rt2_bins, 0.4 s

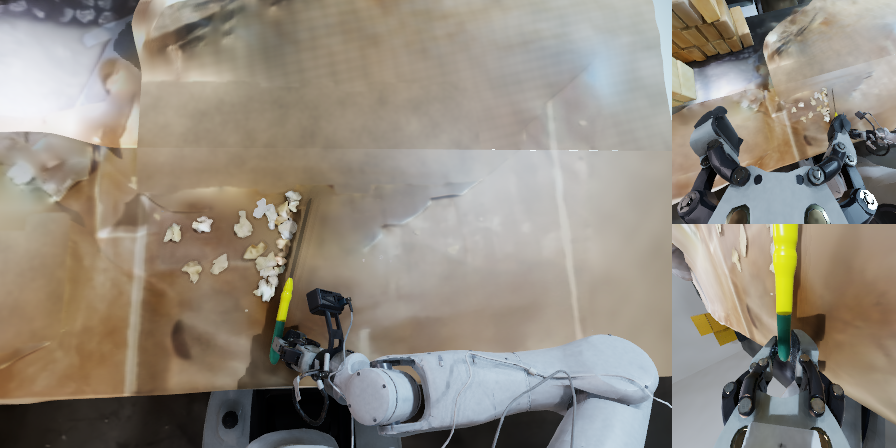R 226 36 45, 29 66 -69, -13 -69 -72, 17. L 360 344 486, 77 -23 -59, -28 -96 1, 120. Camera 294 -5 877, 19 -8 -98, -2 -100 8

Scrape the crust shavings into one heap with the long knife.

0 128 126 136 128 128 128 255 128 128 128 128 128 128 0
